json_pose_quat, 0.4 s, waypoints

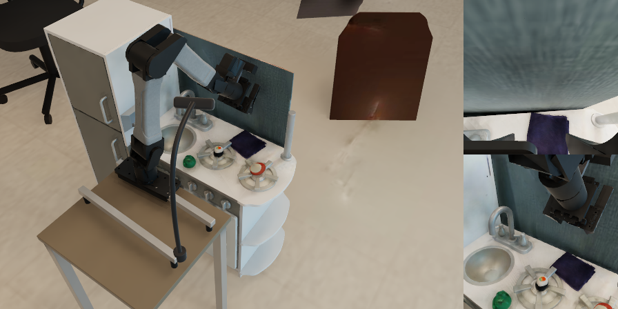R 403 -84 160, 73 -10 -67, -13 -99 1, 73. Camera -579 -632 1077, 60 36 -71, 51 -86 0
{"arm": {"position": [0.403, -0.084, 0.160], "rotation": [0.030, 0.913, -0.056, 0.403], "gripper": 0.073}}

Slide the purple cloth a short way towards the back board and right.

{"arm": {"position": [0.407, -0.098, 0.067], "rotation": [0.030, 0.918, -0.069, 0.389]}}
